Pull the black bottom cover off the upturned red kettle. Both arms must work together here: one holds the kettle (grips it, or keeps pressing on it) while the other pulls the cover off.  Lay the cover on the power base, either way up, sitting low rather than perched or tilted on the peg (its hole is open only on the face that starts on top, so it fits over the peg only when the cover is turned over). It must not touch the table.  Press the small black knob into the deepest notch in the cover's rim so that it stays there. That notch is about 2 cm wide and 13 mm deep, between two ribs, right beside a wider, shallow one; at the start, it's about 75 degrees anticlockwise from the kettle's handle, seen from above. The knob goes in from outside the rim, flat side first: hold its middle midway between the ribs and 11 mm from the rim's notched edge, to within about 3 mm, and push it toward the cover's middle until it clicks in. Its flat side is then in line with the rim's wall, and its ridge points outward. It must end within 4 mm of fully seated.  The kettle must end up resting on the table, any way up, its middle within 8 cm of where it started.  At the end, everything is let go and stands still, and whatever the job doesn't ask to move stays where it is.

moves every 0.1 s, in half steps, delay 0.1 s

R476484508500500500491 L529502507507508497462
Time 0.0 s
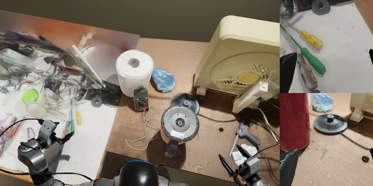C564 R590700277459527587591504542083e575705214 L417706303545561565584495446082e417697238

R452468516500500498491 L558504515514514492462
R431452520500498498494 L584506521518520489475
R449464513 L562504515512516492494
R449466513e505482497 L563504513512516492500e503514496
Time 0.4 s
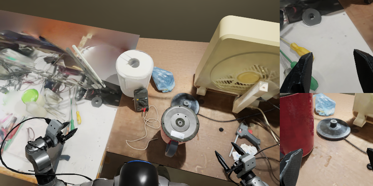C564 R582694280460528587591503541074e575704214 L427706305553553566579496439044e418701239

R444462516500500498500e508480503 L568504515516516493500e504518499
R429452520 L586502518520522489500
R449466511 L563498513516516493500
R451470513 L563498510511520494500
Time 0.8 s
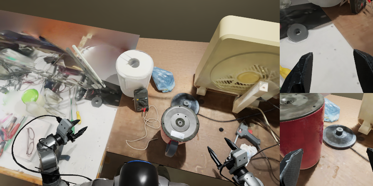C564 R572688283460528587591500542074e577701216 L438707308562544565573498432044e418705239

R447468521498500500500 L570498509509524496500
R438462525 L577498510509528496500
R446474531491486496500 L582498507507532497500
R452480538487476496500e514434525 L587496504504536499500
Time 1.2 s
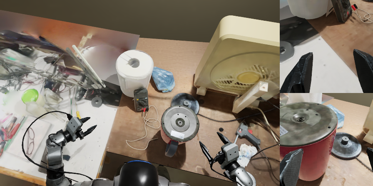C564 R563682288459530586590498544074e580695222 L449707310571539558563501422044e419706243

R466486541488476498500e509438520 L575496500502532500500
R469484545492474501500 L576496498502532502500
R470480551494470499500 L580496496502534502500
R479484549492474497500 L572496495502532500500
